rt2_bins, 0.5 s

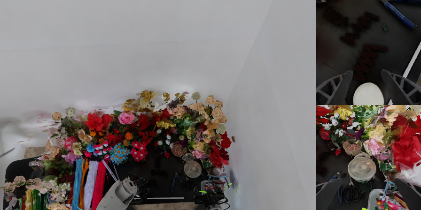R 255 -213 173, 81 9 -58, 14 -99 3, 82. L 298 98 57, 24 -37 -90, -86 -51 -2, 46. Camera 28 1 1495, 47 0 -88, -5 -100 -2

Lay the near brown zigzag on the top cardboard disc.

0 128 128 128 128 128 128 0 141 113 117 135 141 62 114
